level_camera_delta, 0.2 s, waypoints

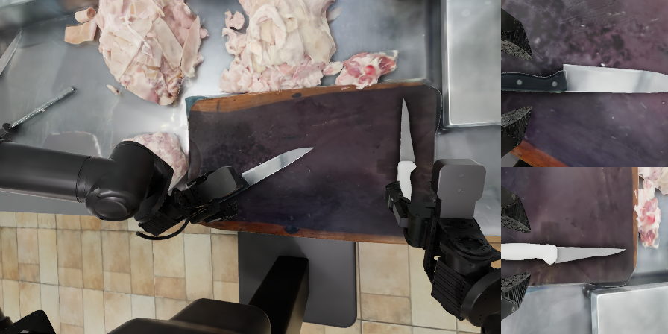R 144 627 -45, 0 93 37, 100 0 0, 51. L -271 679 -76, 9 99 6, 50 0 -87, 60. Camera 750, -30 95 -2, 95 30 0

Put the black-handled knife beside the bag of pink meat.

R500500500500500500501 L500508499500500500493
